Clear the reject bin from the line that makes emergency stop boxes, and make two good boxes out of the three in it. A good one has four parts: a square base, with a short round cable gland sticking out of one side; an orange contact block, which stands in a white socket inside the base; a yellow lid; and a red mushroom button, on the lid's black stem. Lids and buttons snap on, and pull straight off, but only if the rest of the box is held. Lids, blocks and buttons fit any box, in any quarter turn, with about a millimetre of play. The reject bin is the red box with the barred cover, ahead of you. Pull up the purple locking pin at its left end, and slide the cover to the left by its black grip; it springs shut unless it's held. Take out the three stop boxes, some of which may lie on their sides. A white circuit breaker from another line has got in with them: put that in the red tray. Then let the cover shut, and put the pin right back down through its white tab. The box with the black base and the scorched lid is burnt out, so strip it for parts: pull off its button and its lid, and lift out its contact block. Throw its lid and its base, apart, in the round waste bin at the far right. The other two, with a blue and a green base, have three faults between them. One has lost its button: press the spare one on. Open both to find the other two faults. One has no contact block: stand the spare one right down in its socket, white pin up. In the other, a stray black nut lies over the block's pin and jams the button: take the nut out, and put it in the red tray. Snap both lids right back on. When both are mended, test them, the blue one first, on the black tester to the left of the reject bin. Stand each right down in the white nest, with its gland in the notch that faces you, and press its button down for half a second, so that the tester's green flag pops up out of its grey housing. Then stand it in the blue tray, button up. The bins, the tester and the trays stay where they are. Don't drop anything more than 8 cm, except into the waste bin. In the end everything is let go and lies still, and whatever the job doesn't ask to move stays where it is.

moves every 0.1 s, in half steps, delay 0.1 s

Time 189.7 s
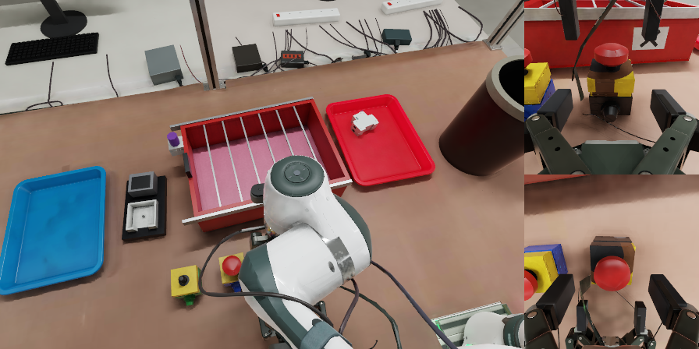C560 R512676296500600500599500514082e583558212 L513684282489525596599498512083e450571200

hold
L499494498
L498494500
L498496500
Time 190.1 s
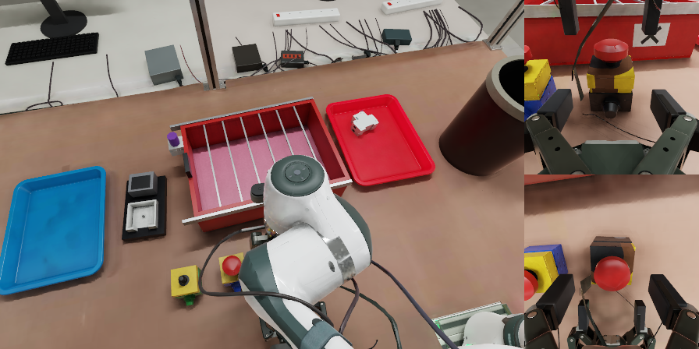C560 R512675296500600500599500514082e583558212 L514685281488526596599499513083e450572200

L498496500
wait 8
R499510498 L498502510
R499520498 L495504519
R500530498 L494508533
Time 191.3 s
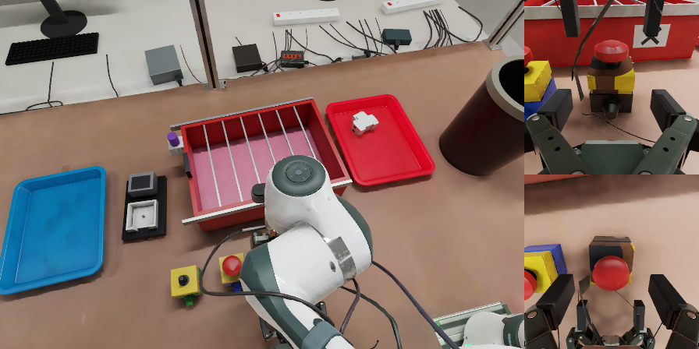C560 R513676296500600500599500513082e583558212 L513684282488525596599500513083e450572200

R500538502 L493512546
R499532506 L495516552
R498522510 L501520554
R495514513 L510518542500506500500
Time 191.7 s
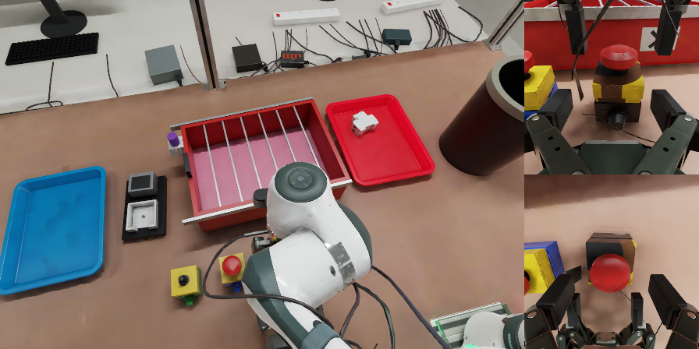C560 R513679294499600499599501514082e583558212 L510685286485526595599500516083e450572202

R495510513 L515518539500508500500
R493510513 L518518535500508500500
R493510513 L521518534500510500500
R493510511 L519518533502508500500
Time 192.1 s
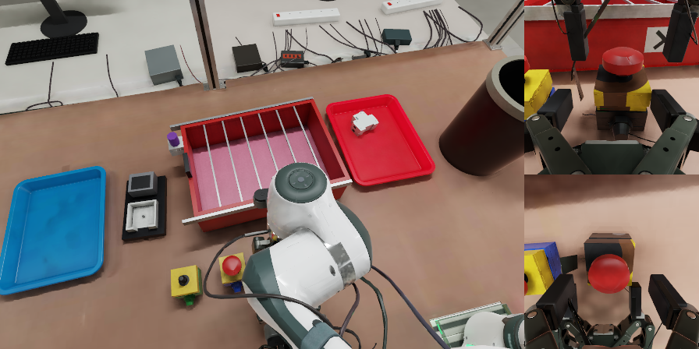C560 R513680294499600499599501513082e582559212 L509686290484526595599500516083e449572204

R494506509 L517520533502508500500
R492502506 L516520535502508500500
R491498504 L516520535500508500500
R493498502 L517520533500508500500
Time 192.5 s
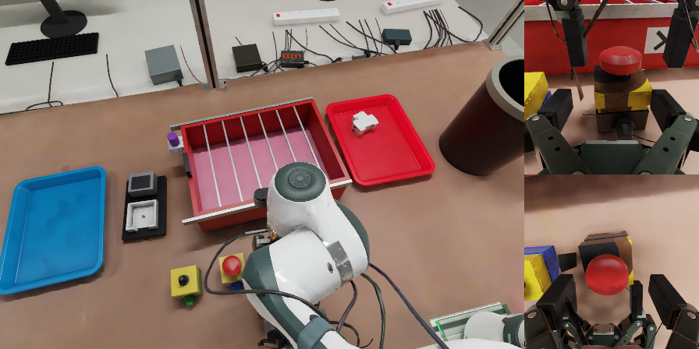C560 R513681295499600499599501513082e581559213 L509686293484526595599500516083e450573205

L516516527500508500500
L517514523502508500500
L518512517502508500500
R504502501 L519512515502508500500
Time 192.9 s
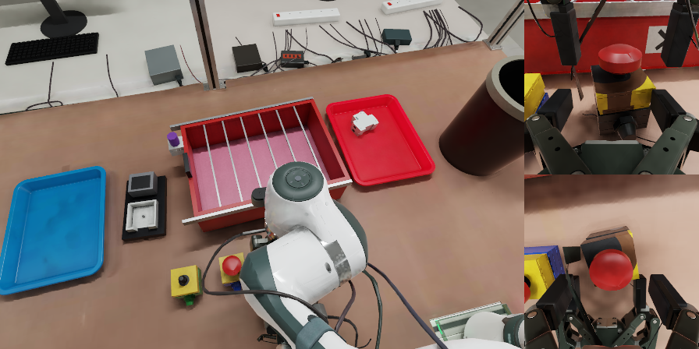C560 R512680295499600499599501514082e581559213 L509687295484527595599500516083e450574206

R504502501 L519512515502508500500
L519512515502508500500
L515512514500508498500
L510508509
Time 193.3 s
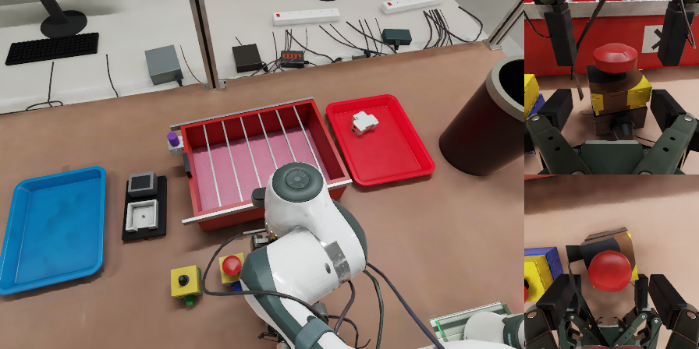C560 R513681296499600500599501514082e581559213 L510688296486526596599501514083e450574207

L505504505
R499498496
R499498496
hold
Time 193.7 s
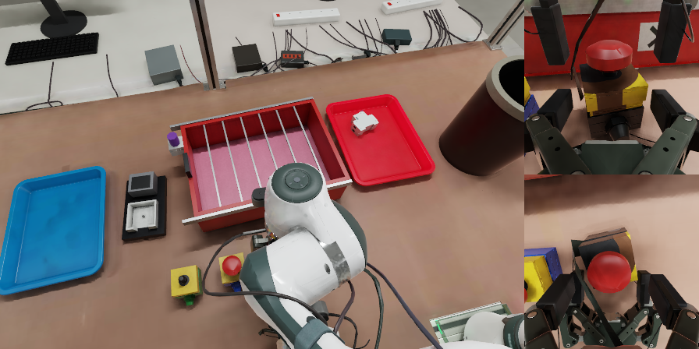C560 R513681296500600500599500514082e581560213 L511689297488526596599501512083e450575207

hold
L497498497
L497498497
R500498500500502500460 L497498497500500500460
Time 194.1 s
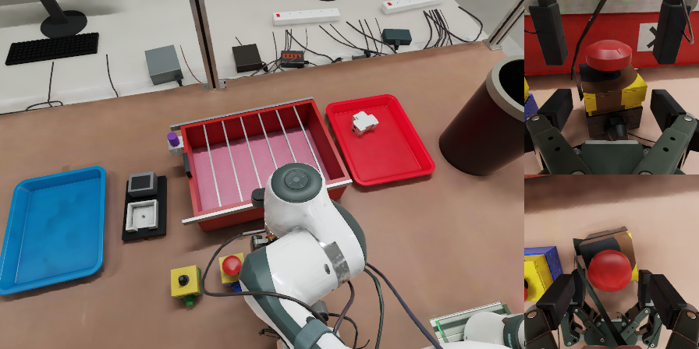C560 R513681296500600500599500514082e581560213 L512689297488526596599499512083e450575207

R500498500502502500460 L497498497500500502460
R502498500502502500460 L497498497500500502460
R502498500502502500460 L497498497500500502460
R502498500502502500460 L497498497500500502460
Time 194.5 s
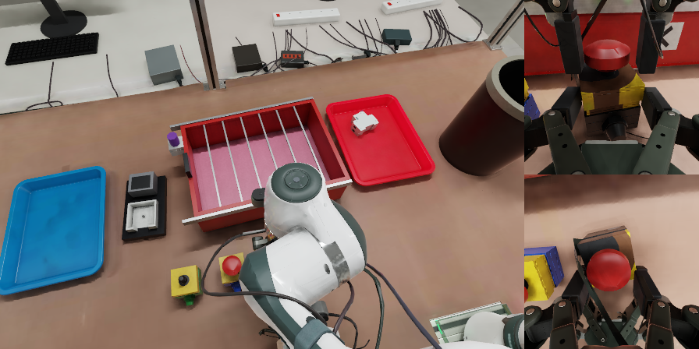C560 R512681295499600500599501513048e581560213 L512689297489526596599499512066e450575207

R506500501500500498460 L495498497500498502460
R506500501500500498460 L495498497
R506500501500500498460 L495498497
R506500501 L495498497
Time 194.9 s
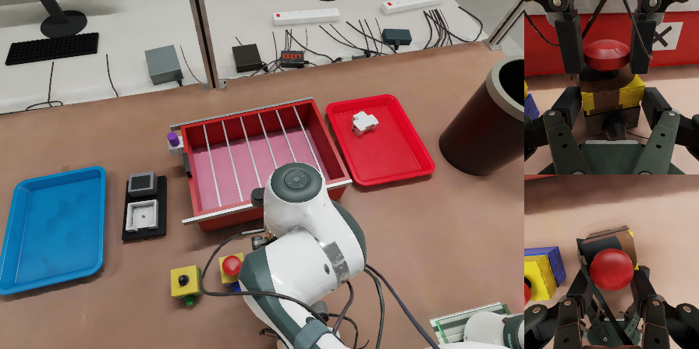C560 R512680295499600500599501513045e581560212 L512689297489526596599499512066e450575207

R506500501 L495498497
R506500501 L495498497
R506500501 L495498497
R506500501 L495498497
R506500501 L494498499
R504502501 L494498499
R504502501 L494498499
R504502501 L494498499
R505502503 L494498499
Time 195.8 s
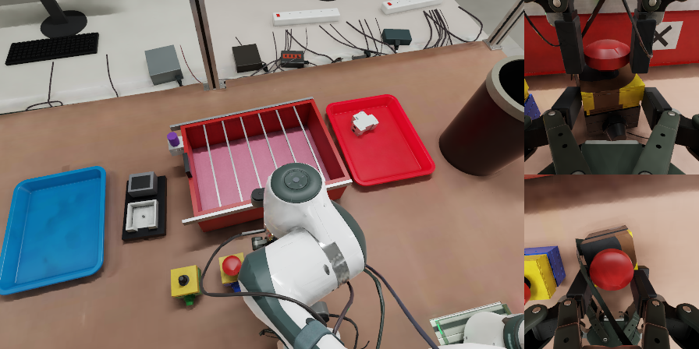C560 R512680295499600500599501513045e581560212 L512689297488526596599500512066e450575207

R505494503 L496498501
R505488503 L496498501
R505478503 L496498501
R505468503 L496500501
R505460503 L496504501
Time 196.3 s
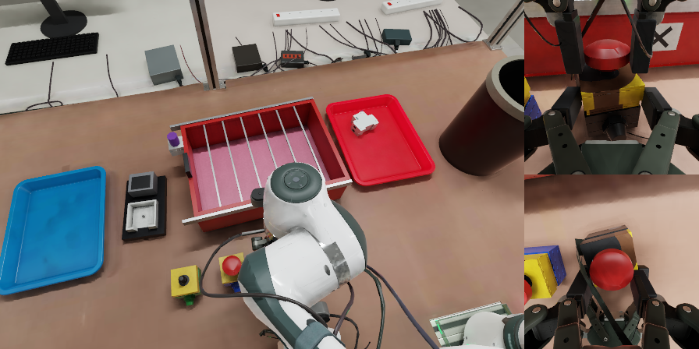C560 R512679295499600500599501513045e581560212 L512688297488526596599500512066e450575207

R505454503 L496508499
R503456503 L494514499
R503462503 L496514499
R500450502 L494520499
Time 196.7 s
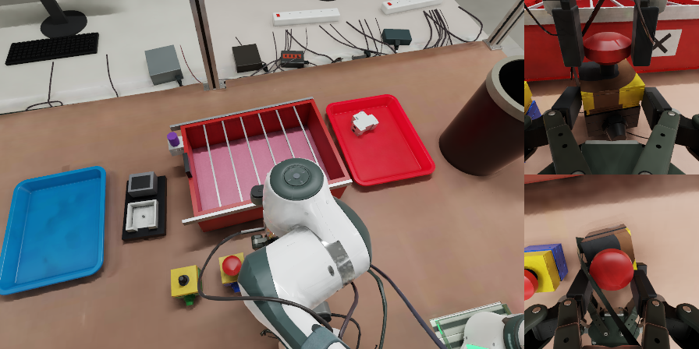C560 R512675295500600501599500513045e583559211 L512685297487525596599500513066e450574207

R492434500 L495526497
R465428491 L493530496
R436430484 L493534496
R435454480495498503490 L507514504
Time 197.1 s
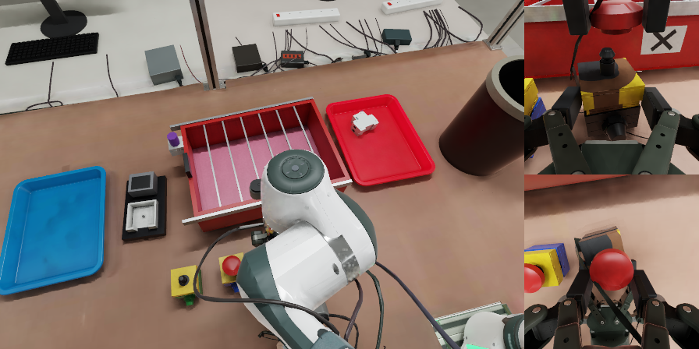C560 R512668296501600502599498512045e584558210 L509688296486526595599501514066e450574207

R422472475495496503490 L521498507503504497490
R413482477495496503490 L521498507
R400490478495496503490 L521498507
R392492480 L521498507
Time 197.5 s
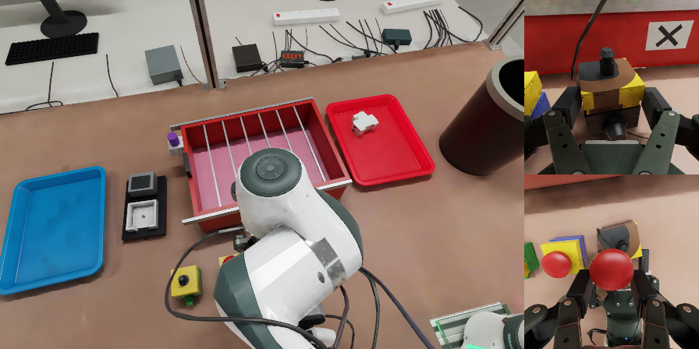C560 R503664291500600502599500513045e584558211 L509689296486526595599501515066e450575207

R387496482498496501490 L521498507
R386498486 L517498506
R384500486500496500490 L511498507
R382500485 L505498503
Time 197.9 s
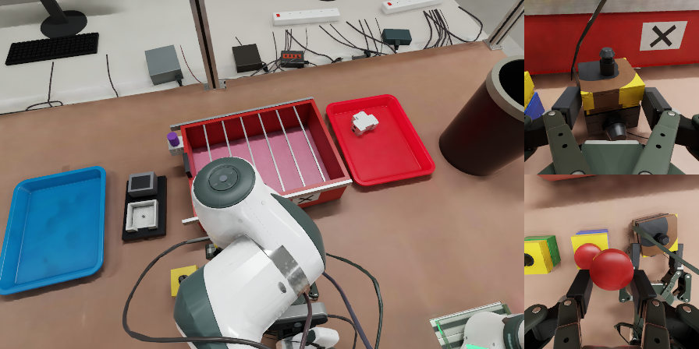C560 R490664287500600500599500514045e578562214 L511689296487526596599500513066e450575207

R380502485500494502490
R376500484499494504490
R374502484497496503490
R400496490497498505490e458534552 Le499496496
